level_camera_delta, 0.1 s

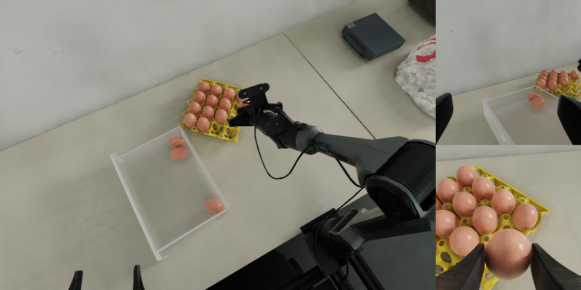R 79 630 387, -27 67 70, 94 1 35, 42. L -216 508 -57, -8 2 100, 99 11 8, 99. Camera 755, -1 92 39, 100 1 0

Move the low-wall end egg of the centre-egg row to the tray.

R496493506503501500494 L500500500500500500500
